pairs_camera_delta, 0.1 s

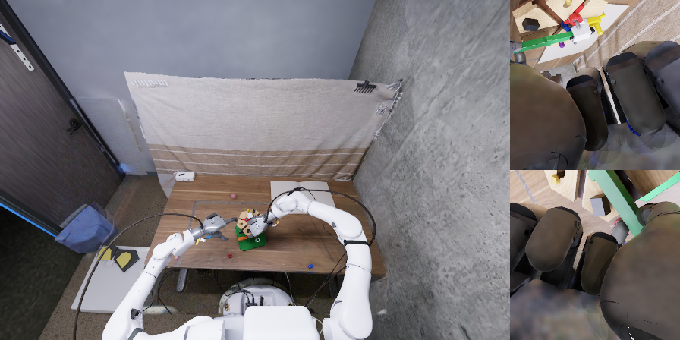R 3 364 1178, -7 55 83, 97 -15 19, 11, tips -11 -157 231, -8 -172 230, 4 -138 136, 28 -137 128, 36 -151 114. L -136 319 1106, 37 43 82, 42 -87 27, 92, tips -68 118 222, -69 224 220, -24 140 124, -1 144 121, 16 150 113. Camera 1317, 1 -67 -74

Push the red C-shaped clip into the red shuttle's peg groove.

R: position x=-2 y=-1 z=+2 rotation rx=-0.1 ry=+0.0 rz=-0.3 grip=-11 thumb thumb_x=+0 thumb_y=+0 thumb_z=+0 middle middle_x=+0 middle_y=+0 middle_z=+0 ring ring_x=+0 ring_y=+0 ring_z=+0 little little_x=+0 little_y=+0 little_z=+0 | L: position x=+0 y=+0 z=+0 grip=+2 index index_x=+0 index_y=+0 index_z=+0
